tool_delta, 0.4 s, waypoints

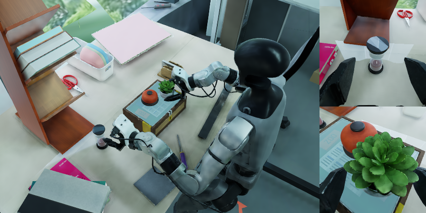R 32 913 860, -85 51 8, 9 0 100, 84. L -171 884 639, -79 35 50, 53 0 85, 66. Camera 1012, 0 76 65, 100 0 0

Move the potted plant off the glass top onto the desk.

R500501500501500501459 L500500500500500500501
